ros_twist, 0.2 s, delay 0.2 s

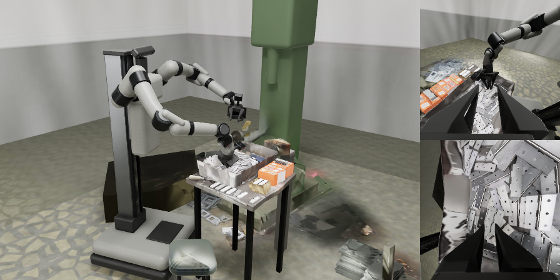R 437 27 55, -24 51 -82, 85 -29 -43, 20. L 432 168 259, 14 -96 -23, -98 -17 9, 36. Camera 985 -1639 832, -34 88 -34, 93 36 0

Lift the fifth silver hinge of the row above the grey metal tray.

right_twist: {linear: {x: 0.047, y: -0.097, z: 0.176}, angular: {x: -0.03, y: -0.11, z: 0.08}}
right_gripper: {position: 0.030}
left_twist: {linear: {x: 0.000, y: 0.000, z: 0.000}, angular: {x: 0.00, y: 0.00, z: 0.00}}
left_gripper: {position: 0.036}
